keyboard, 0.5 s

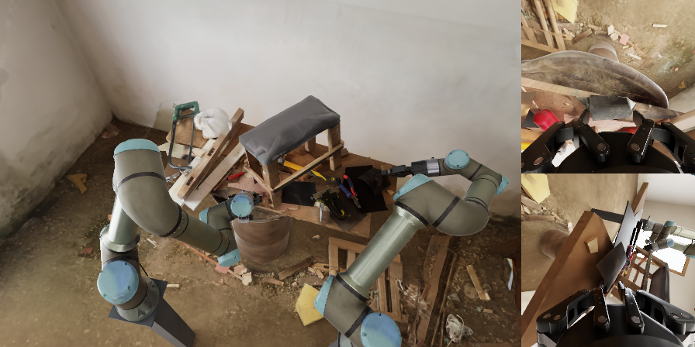R 554 1188 848, -93 36 11, -37 -86 -35, 31. L -66 1220 749, 0 79 62, -100 0 0, 88. Camera 1231, 0 81 58, 100 0 0

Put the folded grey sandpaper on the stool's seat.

R> a1 s1 x31 L> d1 x49
